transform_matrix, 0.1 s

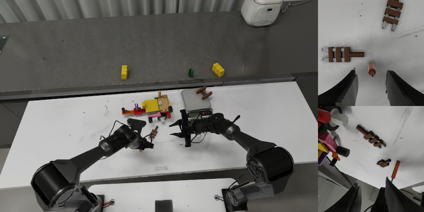R 277 -53 126, 21 77 -61, -90 -10 -43, 28. L 229 103 95, 25 -8 -97, -30 -95 0, 32. Camera -98 10 933, 53 -1 -85, -5 -100 -2
right matrix: 0.384 -0.900 0.206 0.277 -0.636 -0.096 0.766 -0.053 -0.669 -0.425 -0.609 0.126; gripper: 0.028
left matrix: 0.920 -0.304 0.247 0.229 -0.293 -0.953 -0.081 0.103 0.260 0.002 -0.966 0.095; gripper: 0.032

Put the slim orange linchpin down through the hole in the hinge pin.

right matrix: 0.356 -0.928 0.107 0.262 -0.552 -0.116 0.826 -0.041 -0.754 -0.353 -0.554 0.132
left matrix: 0.920 -0.303 0.249 0.229 -0.292 -0.953 -0.080 0.103 0.261 0.001 -0.965 0.095; gripper: 0.033
